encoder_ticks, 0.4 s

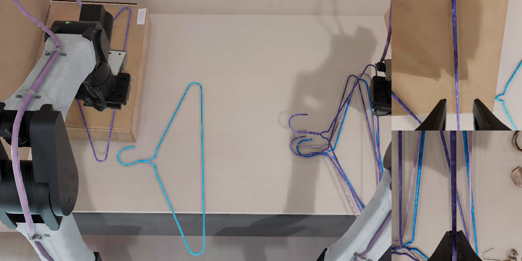R joints -26 129 103 -65 1 -17, 383 -402 79, -2 -1 -100, -16 -99 1, 3. L joints -1 112 85 -62 0 4, 372 200 118, 3 0 -100, -9 -100 0, 23. Camera 18 15 836, 38 0 -93, 1 -100 0
1748,3515,3220,1308,2058,1851,3,2031,3318,3018,1346,2051,2090,23

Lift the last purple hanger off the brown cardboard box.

1720,3554,3207,1364,2049,1790,0,2036,3349,2990,1371,2051,2090,24
